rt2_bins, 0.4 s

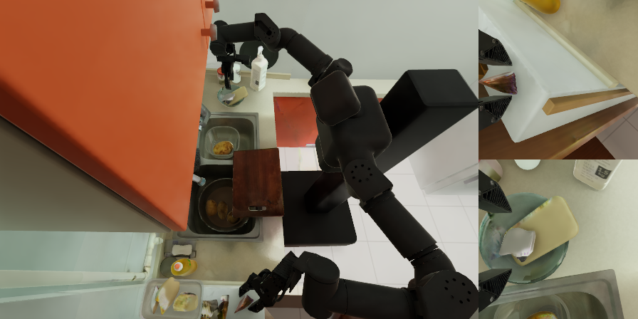R 437 -527 150, -8 -2 -100, 17 98 -3, 72. L 342 554 250, 41 34 -85, -64 77 0, 41. Camera 370 481 1120, 1 -46 -89, -100 -1 0

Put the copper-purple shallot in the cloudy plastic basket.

0 128 128 128 128 128 128 83 128 128 128 128 128 128 255
